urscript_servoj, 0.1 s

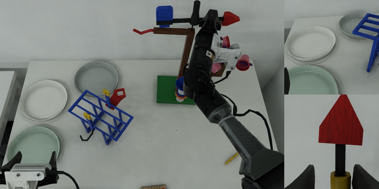R joints 29 102 -93 87 -47 2, 515 -187 407, 96 -29 0, -2 -6 -100, 36. L joints -1 14 -14 2 25 -2, 191 301 208, 93 4 -36, 2 -100 -6, 88. Camera -12 5 912, 50 0 -87, 0 -100 0
servoj([0.5089, 1.7753, -1.6254, 1.5120, -0.8211, 0.0420]) # right
rq_move(152) # right
servoj([-0.0232, 0.2498, -0.2497, 0.0315, 0.4309, -0.0304]) # left
rq_move(1) # left

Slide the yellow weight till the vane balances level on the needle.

servoj([0.5094, 1.7908, -1.6247, 1.4987, -0.8317, 0.0366]) # right
rq_move(186) # right
